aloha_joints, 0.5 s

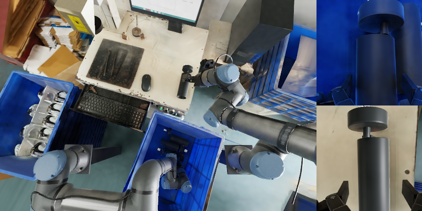R joints -43 -99 -132 -15 91 62, 442 -181 82, 26 32 -91, -21 -90 -38, 77. L joints -183 -174 -75 -37 124 186, -19 -125 -402, 57 20 -80, 81 -31 50, 71. Camera 102 1 868, 24 0 -97, 0 -100 0
[-3.198, -3.041, -1.306, -0.647, 2.159, 3.240, 0.81, -0.750, -1.723, -2.295, -0.264, 1.596, 1.086, 0.88]

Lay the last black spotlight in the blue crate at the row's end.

[-3.228, -2.759, -1.576, -0.599, 2.128, 3.089, 0.81, -0.750, -1.894, -2.281, -0.099, 1.601, 1.089, 0.84]
